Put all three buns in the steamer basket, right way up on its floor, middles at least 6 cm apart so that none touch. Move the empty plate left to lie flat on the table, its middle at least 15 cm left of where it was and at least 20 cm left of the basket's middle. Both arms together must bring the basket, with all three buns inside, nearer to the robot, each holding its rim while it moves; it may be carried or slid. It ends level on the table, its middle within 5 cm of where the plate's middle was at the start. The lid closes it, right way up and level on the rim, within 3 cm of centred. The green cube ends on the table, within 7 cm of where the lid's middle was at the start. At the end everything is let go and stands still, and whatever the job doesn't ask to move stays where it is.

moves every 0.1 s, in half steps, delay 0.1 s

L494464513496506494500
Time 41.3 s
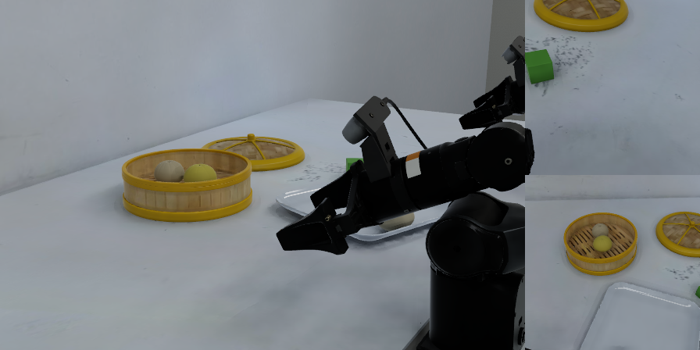C517 R590569570422543546546488588100 L510571440417543536463508407100

L487426525490512486500
L469390549485518482494
L455374565482522479494
L439386585479526476493
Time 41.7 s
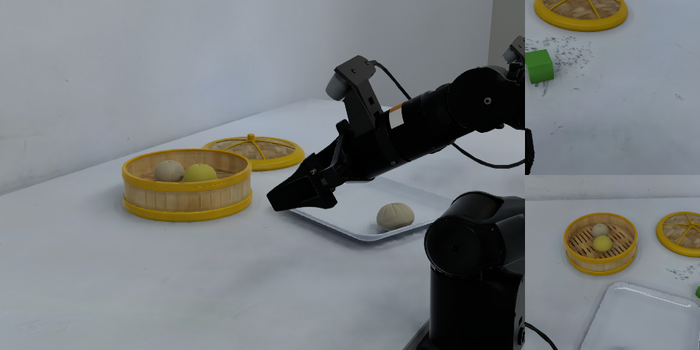C517 R590569570422543546546488588100 L507559445424552539458506409096

L429400596479526476500
L420424610477526475495
L418442622479526476500
L421468634480526478495
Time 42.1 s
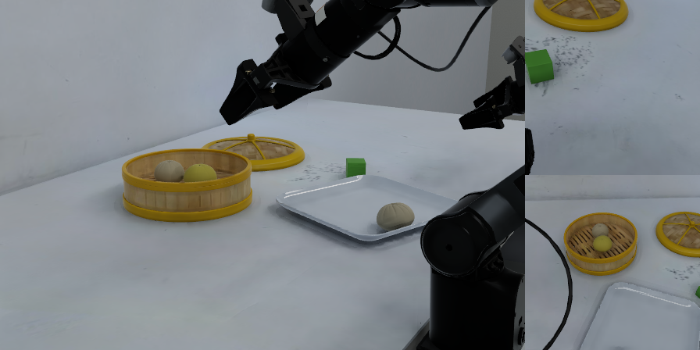C517 R590569570422543546546488588100 L494543461438567541445500416089

L423486639480526478500
L430510643480526478495
L436524645481526481500
L449542645483526482495
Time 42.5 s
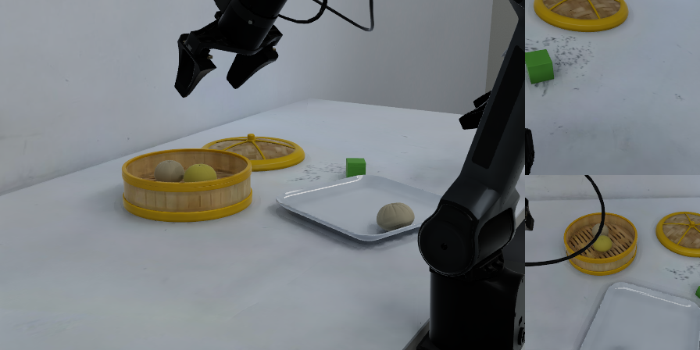C517 R590569570422543546546488588100 L480542484453579539434498425083

L458556644483526482500
L470572640483526482500
L479584637482524483500
L492596628482524483495
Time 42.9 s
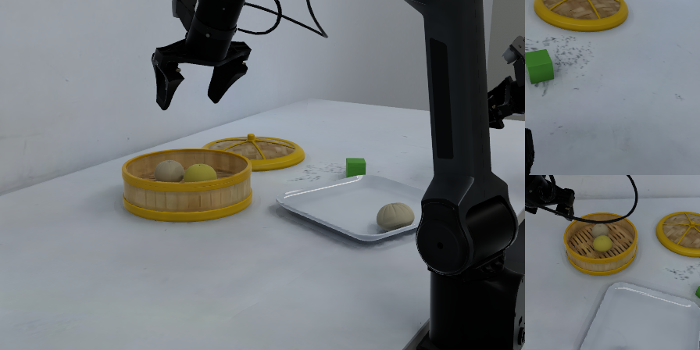C517 R590569570422543546546488588100 L471553508467587536424498436079

L501604623482524483495
L510604607484522486495
L517600592486520487500
L516562558492514491500
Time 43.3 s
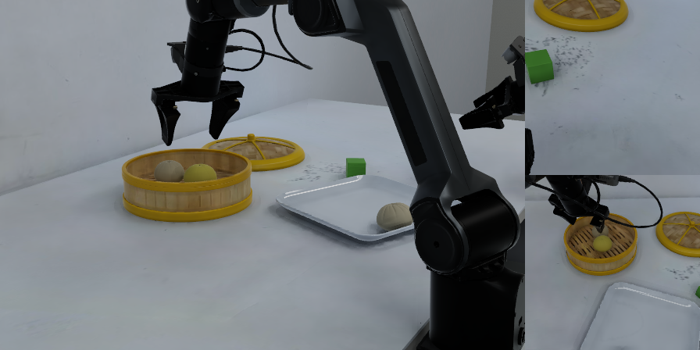C517 R590569570422543546546488588100 L470571527479593530416499446073

L511524529497508495500
L507498511
L504490508
L504492506
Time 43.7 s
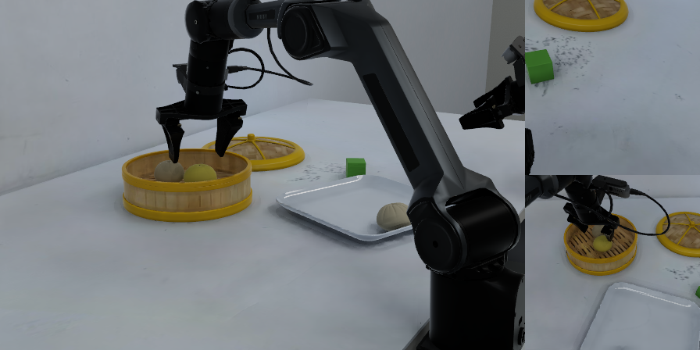C517 R590569570422543546546488588100 L471578531483595527413499450073

L504492506
L505496504
L503498503
L504500501
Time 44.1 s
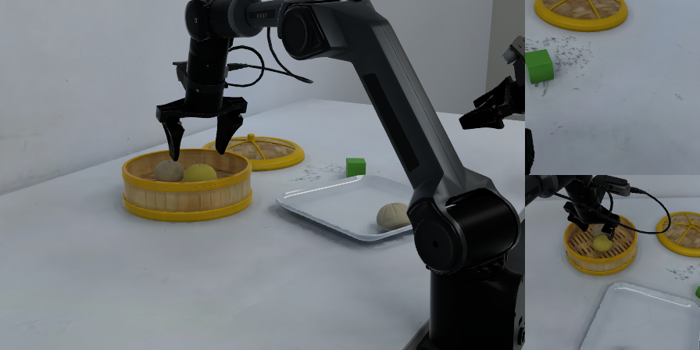C517 R590569570422543546546488588100 L472577532484595528413500450073

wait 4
L499516502498500499500
L500534506495500496500
L499554510495500496500
L497566509
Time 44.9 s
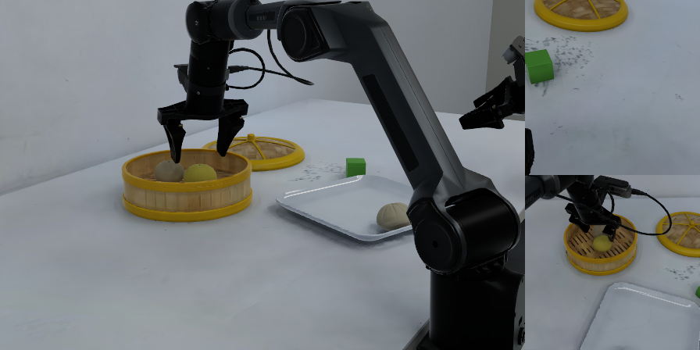C517 R590569570422543546546488588100 L472580533485595527413500450073

L495562509
L493554508
L496538507
L496522505
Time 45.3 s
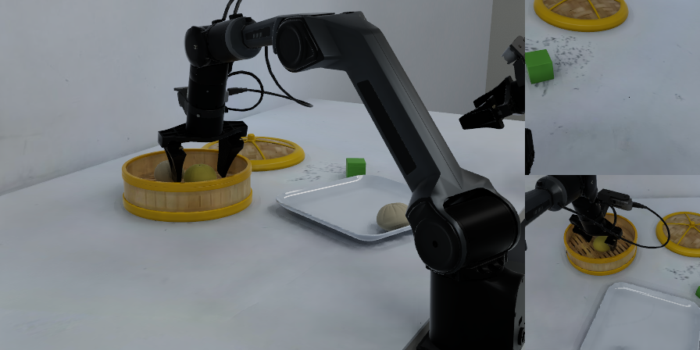C517 R590569570422543546546488588100 L472588533486596526413500450073

L497512501500498500463
L497508501500498500463
L497508501500500500478
L497508501500500500492
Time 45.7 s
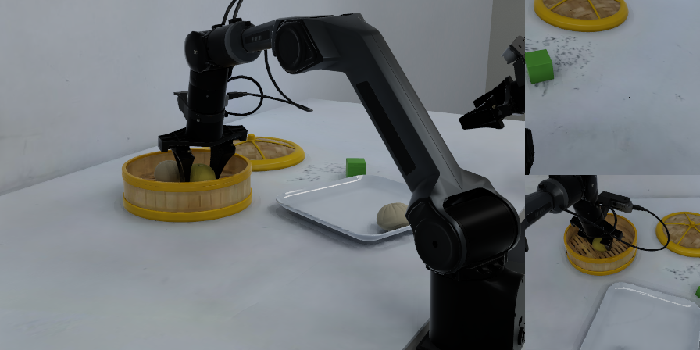C517 R590569570422543546546488588100 L472589534486596526413500450044

L497506501500500500492
L497504501500500500492
L497486497498504499490
L496468492498510499490
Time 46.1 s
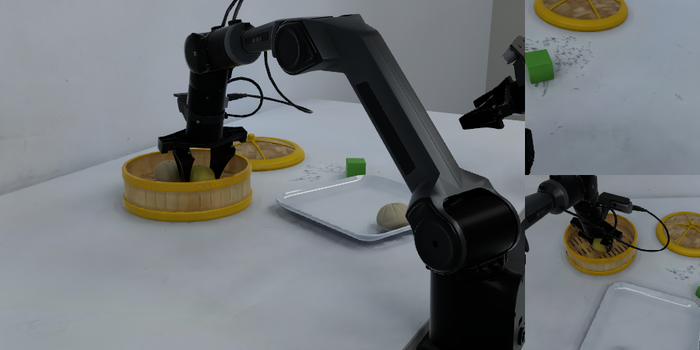C517 R590569570422543546546488588100 L472590534486596526413500451044

L493470470496516499490
L487478451496518499490
L482488441496518499490
L482496441496518499490
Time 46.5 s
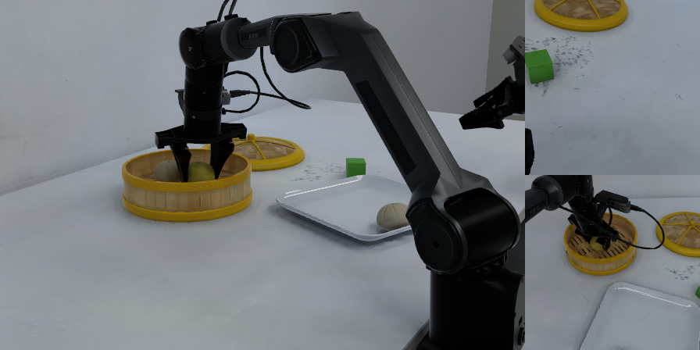C517 R590569570422543546546488588100 L471588530489596525409501459044

L488504462497516501490
L492510480499512502490
L496502494502508501490
L497498497
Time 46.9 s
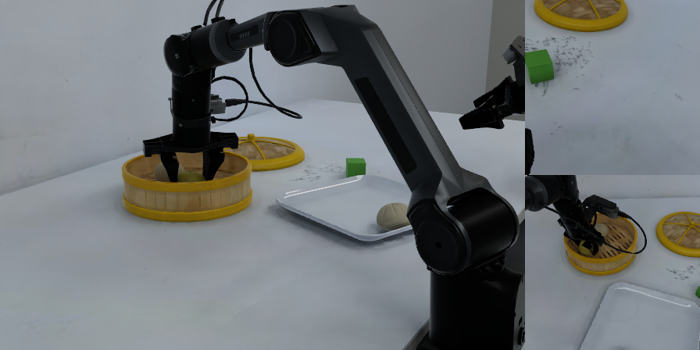C517 R590569570422543546546488588100 L469590524492597524406500466044

L499496496
L497496495
L497496495
L497496495
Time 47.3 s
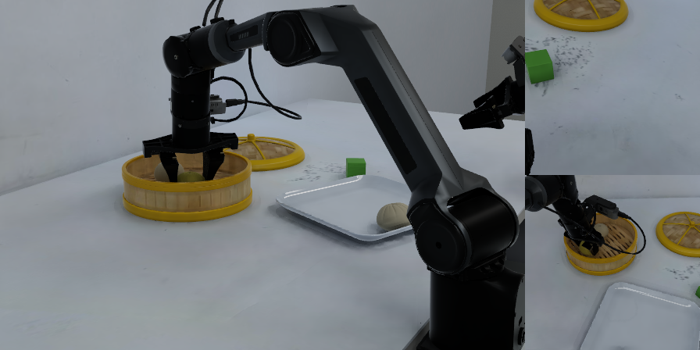C517 R590569570422543546546488588100 L469590524492596525405501467044

L499496496
L499496497
L501496498
L501496498
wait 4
R490488486482494496500 L501500498500500500521
R477476473467488491500 L501500498500500500521
R462462457449484483495 L500500500500500500512
R449454451440482478495
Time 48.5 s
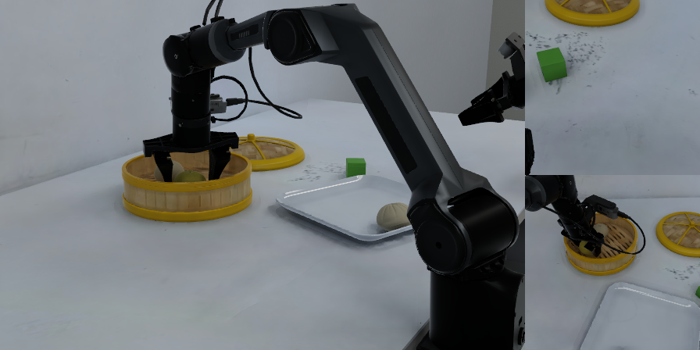C517 R588567567423550538542497590099 L470590524492596525405501468063

R438460445440484471494 L500480500
R452474456457490477500 L500480500
R444478454460496469500 L500462500
R431486443463500460495 L501432492503498503500
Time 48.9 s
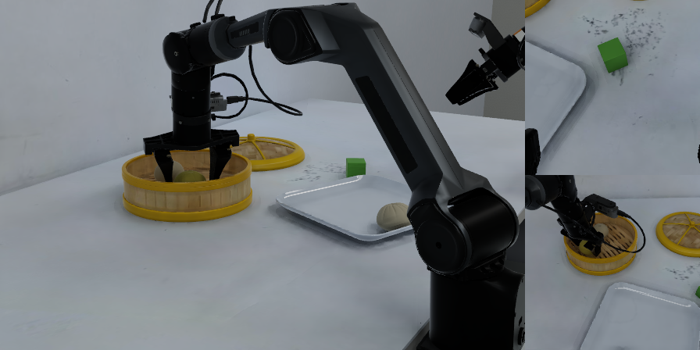C517 R579561559428569512535520591093 L470588524493597525405502468063

R412486428464502452500 L503406484507496504500
R407500412472508451495 L515424437508486496495
R408512399481510451500 L525454395508476488495
R417528390490512454495 L533488365506470481491
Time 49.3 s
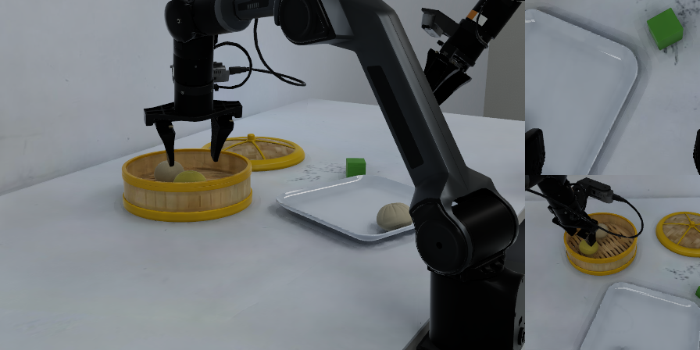C517 R564559546449586497542528586087 L472576517493596527406503465060

R425536384499514460500 L533504359507468479493
R440546378508514465495 L532506361507468479491
R451550376512516470500 L534504364509470480494
R466558375517516476500 L534504364509470480491
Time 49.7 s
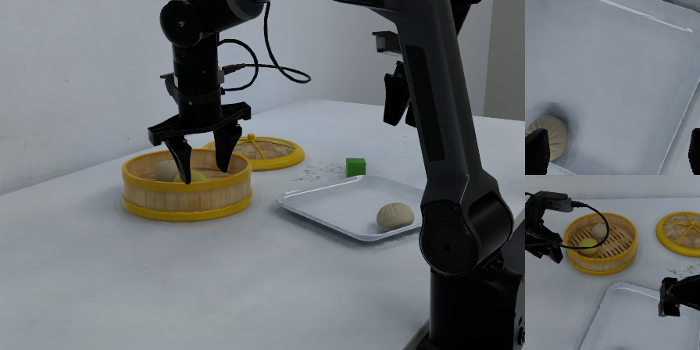C517 R551566525471596498554519582081 L479575492501596529416516448049

R475562373519516481500 L535506364509470480494
R490562387521514488495 L534506368506472481492
R498558400520514492495 L537506371505474479494
R502536444515510494500 L535504389505478480494
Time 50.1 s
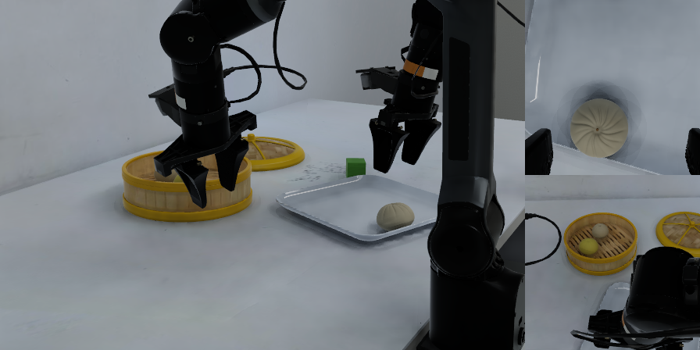C517 R547576503481598508561506579077 L484575469505594534430527434038

R501516479510506497500 L532504405504482482500
R500502500506502500500 L522504446504490489500
R499498504 L514504477502498494500
R499498504 L508502496
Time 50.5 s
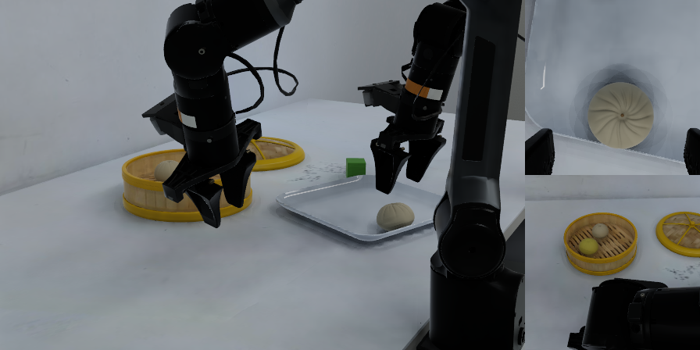C517 R547580498482598512564502577076 L488575454508593537440534428034

L506502502
L506502502
L506502502
L504502501
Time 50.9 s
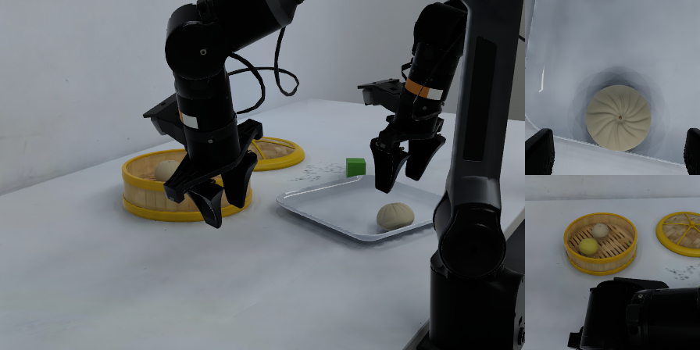C517 R547580498482597514564501577076 L488575454508593537439534428034

hold
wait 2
R503520499
R503538497
R503558497
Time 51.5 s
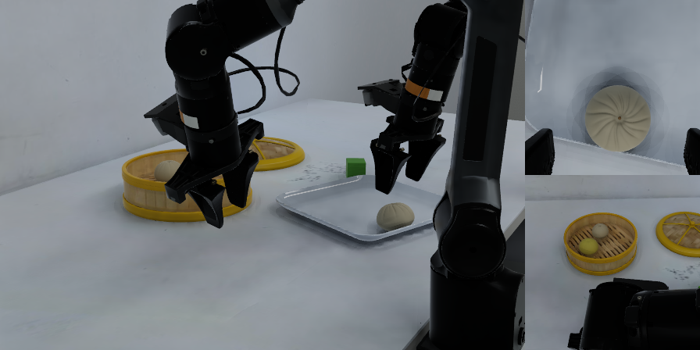C517 R547581498483597514564500577076 L488575454509593537439534428034

R501570498
R498566499
R496560501
R495536503
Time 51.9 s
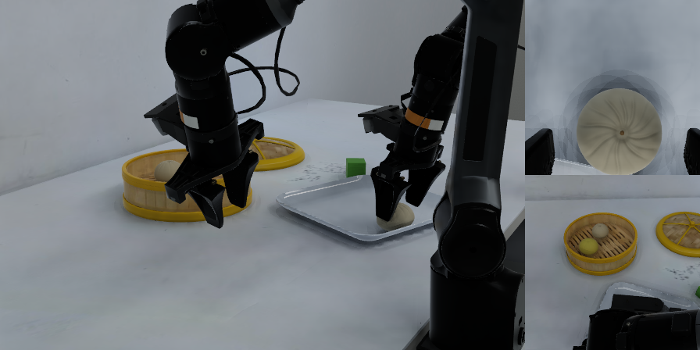C517 R548591498483597514563500578076 L488575454509593537439534428034

R496520505
R498508506498502499463
R498506506498502499463
R500506506498502499478
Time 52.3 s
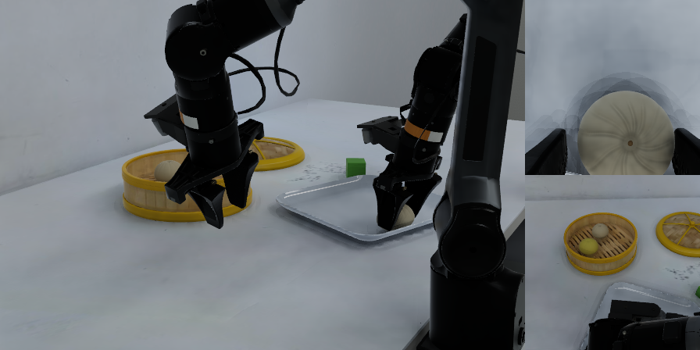C517 R547594497482597514563500578055 L488575454509593537439534428034

R501506504498502499491
R501504504500502500491
R501502503500500500491
R501480504
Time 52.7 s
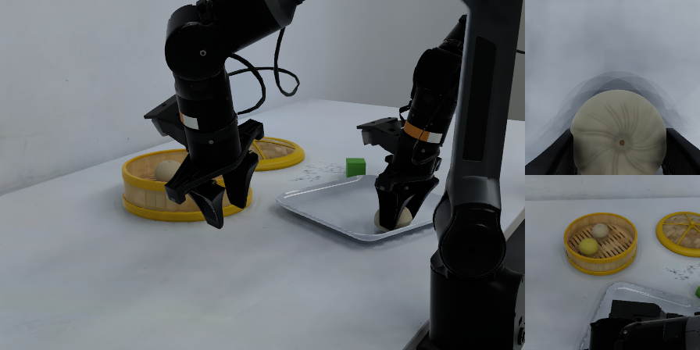C517 R547594497482597513563501578048 L488575454509593537439534428034

R498458506
R477430518501488503490
R453408526500478506490
R426394543501466511490
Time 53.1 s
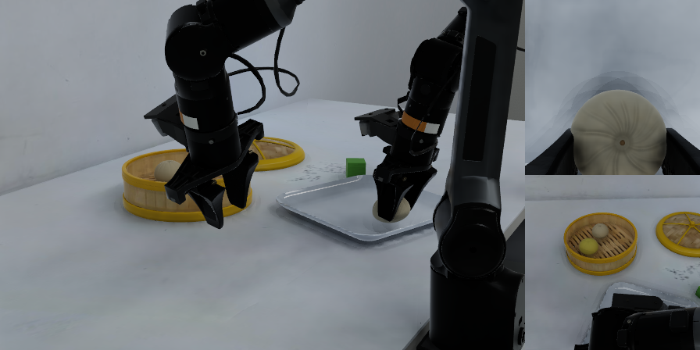C517 R545589500482597514561500579047 L488575454509593537439534428034

R411388552502458513490
R397404562503452516490
R386420569504448518490
R378448573504448518490
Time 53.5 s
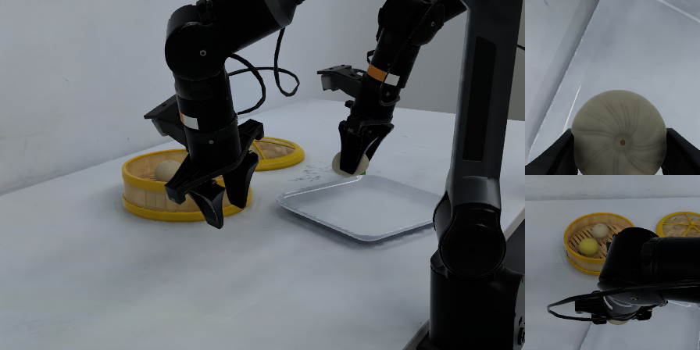C517 R530575509473596511542502591047 L488575454509593537439534428034

R371466570502448518490
R365484568502446518490 L516508529502504494500
R365490568502446518490 L530516555506508489500
R366490566504448518490 L551526591508512484500
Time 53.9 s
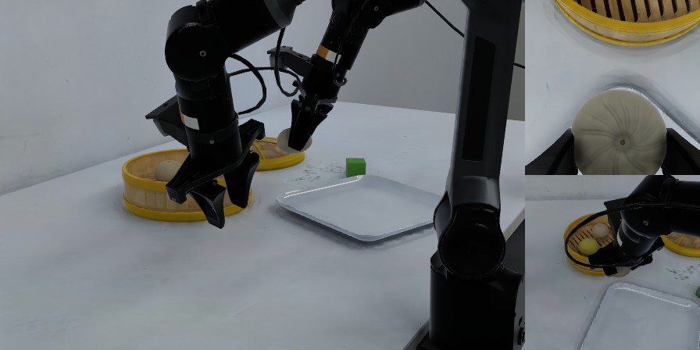C517 R509571523464593504515502599047 L490575456511592537438536430034

R366488564504448520490 L563534612511514479500
R381494557504454520490 L571538627512516477500
R399502548502460520490 L575540635512516477500
R428504531501470515490 L573538634512516477495
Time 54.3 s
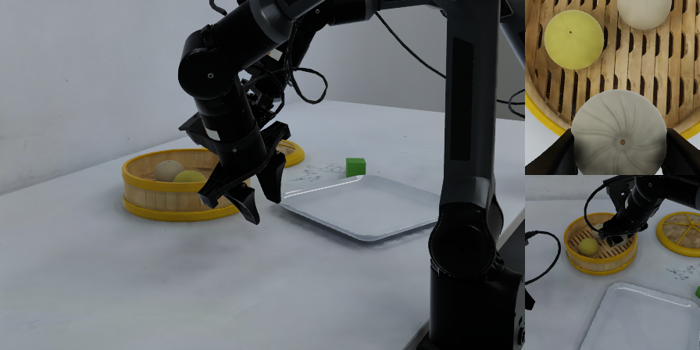C517 R488573537456590495490500599047 L501581474527587541436548440034

R447502518500478513490 L570536631511516479495
R469492504499486508490 L554528613512512483500
R484486497498492506490 L541520596510508489500
R492482493498496506490 L520510560506504494500
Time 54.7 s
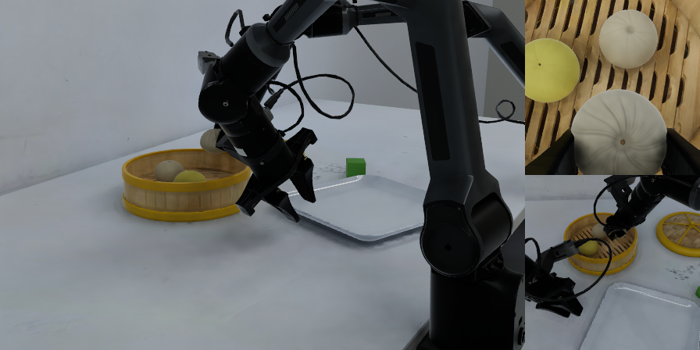C517 R480576541453588491479499598047 L513587494543580542438560449030

R494482492498496506490 L504502531
R494482494498496506490 L496498513
R494482494 L493496508
R495482496 L494496506
